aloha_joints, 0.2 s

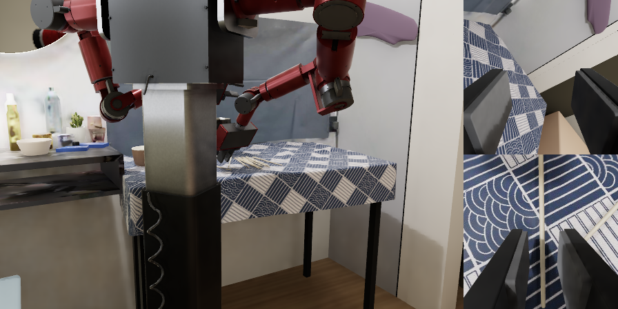R joints 153 -102 -21 64 55 -34 -154, 362 65 42, 19 54 -82, 94 -34 0, 19. L joints -93 -108 126 -103 8 33 -51, 566 107 286, 81 -57 -14, -23 -53 82, 40. Camera -817 -560 295, 88 44 -18, 45 -89 0
[-1.622, -1.877, 2.205, -1.794, 0.142, 0.583, -0.885, 0.52, 2.668, -1.780, -0.365, 1.125, 0.958, -0.585, -2.687, 0.24]

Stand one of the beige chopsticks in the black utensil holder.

[-1.622, -1.877, 2.205, -1.794, 0.142, 0.583, -0.885, 0.51, 2.665, -1.786, -0.369, 1.112, 0.963, -0.579, -2.692, 0.21]
